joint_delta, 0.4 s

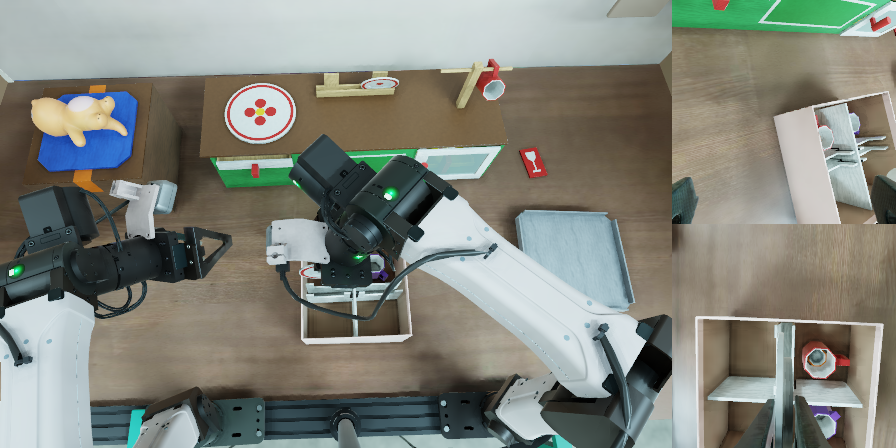R joints 46 98 96 -75 -14 -43, 219 37 223, -4 32 -95, 100 2 -3, 6. L joints 18 68 58 -62 44 17, 260 216 219, 44 -58 -68, -22 -81 54, 84. Camera 68 28 791, 35 -1 -94, -3 -100 0

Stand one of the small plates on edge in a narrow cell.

R567586584398644558494 L504439531428348642501
